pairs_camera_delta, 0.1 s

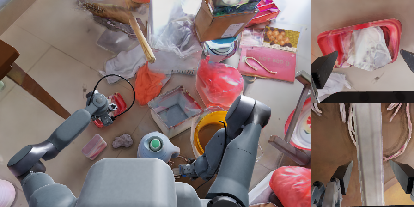R 180 355 1344, -11 28 95, -9 -96 27, 63. L -272 58 1374, -7 18 98, -88 45 -15, 98. Camera 1431, 0 -37 -93

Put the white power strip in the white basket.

R: position x=+1 y=+4 z=+7 rotation rx=-0.2 ry=+0.2 rz=+0.0 grip=+1 | L: rotation rx=-0.1 ry=+0.0 rz=+0.0 grip=+1
